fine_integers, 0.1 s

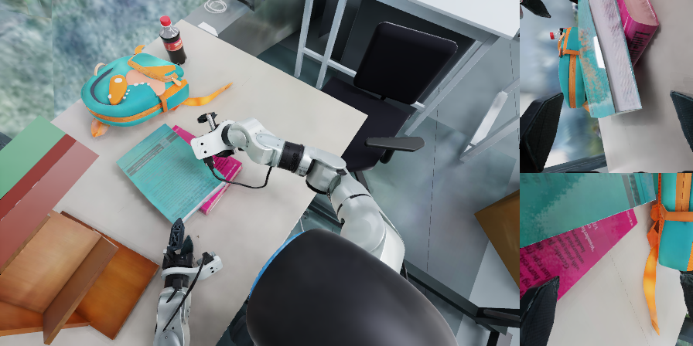R 445 -159 88, 76 17 -62, 64 -29 71, 81. L 307 43 58, 70 -67 -26, -19 18 -96, 79. Camera 86 30 672, 29 -32 -90, -74 -67 0
44499,-15884,8833,19682,15838,10939,8130,30705,4342,5821,-8515,20047,-15276,7889

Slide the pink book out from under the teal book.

44397,-16123,6738,19761,15872,10823,8056,32886,3346,5274,-8662,20133,-15102,7792
